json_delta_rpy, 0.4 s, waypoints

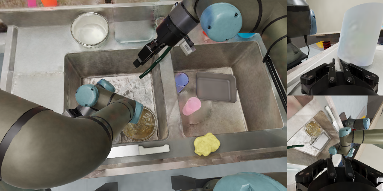R 478 17 573, -27 65 -71, -56 49 66, 37. L 270 365 318, -61 72 -34, 79 60 -14, 20. Camera 163 59 1175, 31 -7 -95, -10 -99 4

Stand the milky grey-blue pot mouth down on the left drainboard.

{"right": {"position": {"x": -0.2, "y": 0.0, "z": 0.1}, "rotation": {"roll": -0.1, "pitch": -0.1, "yaw": 0.0}}, "left": {"position": {"x": 11.2, "y": -13.0, "z": 1.1}, "rotation": {"roll": -1.4, "pitch": -0.9, "yaw": -0.5}, "grip": 0.68}}
